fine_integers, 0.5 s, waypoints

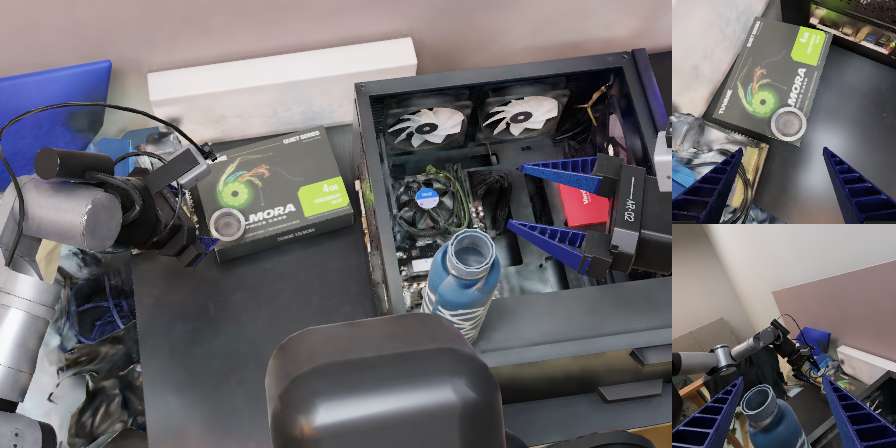R 311 -219 480, 44 90 -1, 84 -42 -33, 81. L 508 125 132, 30 -51 -81, -89 -45 -6, 83. Camera -70 30 1332, 41 -7 -91, -16 -99 0
31140,-21879,47970,-16141,-6586,-12909,8079,50775,12465,13199,23222,-14620,8029,8251

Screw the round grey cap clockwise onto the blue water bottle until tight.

30694,-20324,48815,-14880,-6704,-13022,7446,51075,11955,12055,22717,-15612,6832,7644
